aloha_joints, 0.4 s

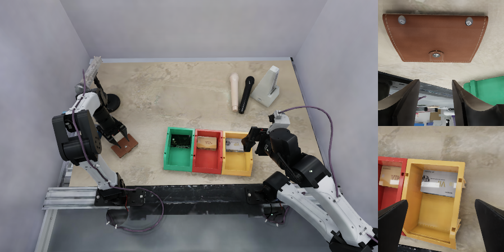R joints 34 22 36 -49 18 29, 171 -229 169, 81 20 -55, 6 -97 -25, 86. L joints 13 101 67 -71 8 -32, 223 314 63, -21 -19 -96, 71 -71 -1, 38. Camera -176 25 933, 48 0 -88, -2 -100 0
[0.220, 1.759, 1.174, -1.244, 0.134, -0.563, 0.44, 0.586, 0.382, 0.627, -0.852, 0.306, 0.500, 1.00]

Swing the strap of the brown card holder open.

[0.217, 1.789, 1.098, -1.122, 0.126, -0.537, 0.44, 0.586, 0.382, 0.627, -0.852, 0.306, 0.500, 1.00]
